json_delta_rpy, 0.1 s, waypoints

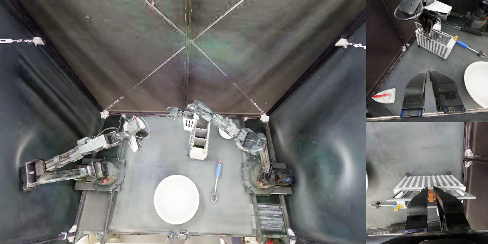R 251 -16 233, 0 14 -99, 99 -14 -2, 9. L 159 186 322, 40 -72 -57, -88 -48 -1, 0. Camera -166 17 1135, 44 0 -90, 2 -100 1

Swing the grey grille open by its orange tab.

{"right": {"position": {"x": -0.3, "y": -1.9, "z": 2.3}, "rotation": {"roll": 0.0, "pitch": -0.6, "yaw": -0.2}, "grip": 0.21}, "left": {"position": {"x": -0.1, "y": 0.0, "z": -0.3}, "rotation": {"roll": 0.1, "pitch": 0.5, "yaw": -0.2}}}
